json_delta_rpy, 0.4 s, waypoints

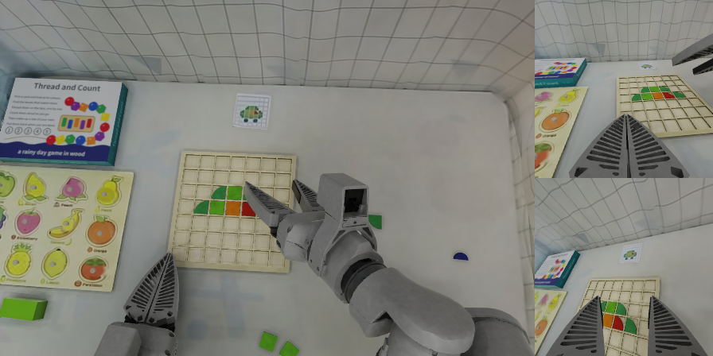R 614 -9 78, 59 42 -69, 14 -90 -42, 79. L 494 168 46, 86 -12 -50, -14 -99 -1, 0. Camera 480 -10 683, 24 2 -97, 0 -100 -2

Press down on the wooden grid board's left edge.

{"right": {"position": {"x": -47.9, "y": 33.8, "z": 4.3}, "rotation": {"roll": -10.8, "pitch": 3.1, "yaw": 18.5}, "grip": 0.53}, "left": {"position": {"x": 3.5, "y": -0.4, "z": -8.4}, "rotation": {"roll": 0.0, "pitch": -0.2, "yaw": 0.0}}}
